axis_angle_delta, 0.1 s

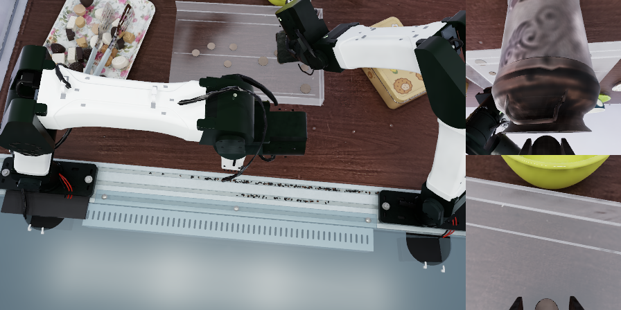R 377 -97 20, 62 15 -77, 24 -97 1, 35. L 133 11 173, 64 -1 -76, 2 100 0, 23. Camera -166 5 817, 30 1 -95, 9 -100 2

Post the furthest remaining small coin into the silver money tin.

right position: -0.2 -0.3 -0.5; rotation: -0.55 0.23 0.81 0.5; gripper: 3.5
left position: 0.0 -0.1 0.0; rotation: -0.22 0.21 0.95 0.4; gripper: 1.9
